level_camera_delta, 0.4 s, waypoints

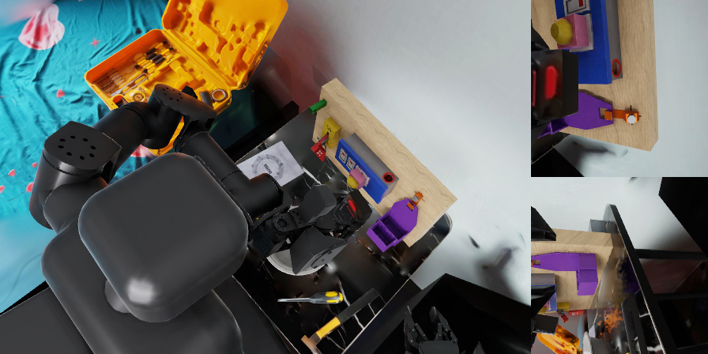R 321 955 165, -1 42 91, -100 1 -2, 42. L 189 913 377, 82 39 42, 45 0 -89, 59. Camera 1086, 0 89 45, 100 0 0

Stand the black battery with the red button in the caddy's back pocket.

R500500500500500500499 L588520484521482468459
